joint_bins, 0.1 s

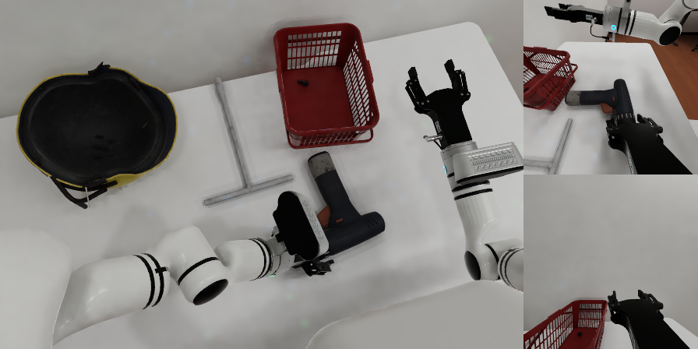R joints 23 119 -6 6 -65 -80 5, 472 -328 194, 99 -4 14, -4 -100 0, 62. L joints -60 -109 177 65 -77 -5 16, 264 -77 34, 10 -60 -79, -99 -13 -3, 62. Camera 123 71 821, 36 -10 -93, -27 -96 0

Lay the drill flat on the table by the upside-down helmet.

128 128 128 128 128 128 128 255 144 125 102 122 109 106 180 91
